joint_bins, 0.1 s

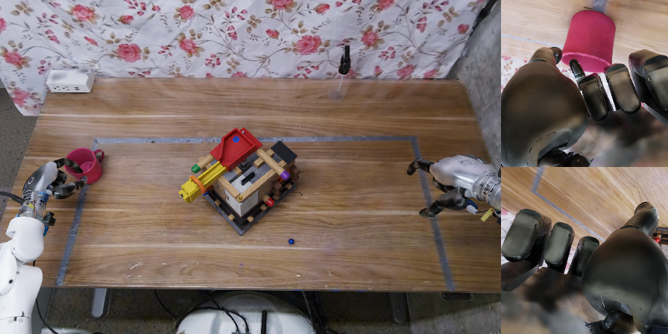R joints -74 -63 38 -115 -10 13 59, 471 -374 294, 1 26 -97, -100 -7 -3, 82, tips -8 -125 242, -10 -225 241, 9 -150 145, 31 -152 139, 49 -153 126. L joints 60 34 -14 -82 26 -3 -12, 609 474 90, 50 -50 -71, 73 68 3, 15, tips -30 158 223, -30 184 221, -17 159 128, 3 163 122, 21 171 111. Camera 109 -12 1041, 49 1 -87, 2 -100 0

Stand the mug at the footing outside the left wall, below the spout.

125 125 128 131 130 130 125 227 128 128 128 128 128 128 128 128 128 128 128 128 128 128 128 127 128 128 130 128 127 129 45 128 128 128 128 128 128 128 128 128 128 128 128 128 128 128
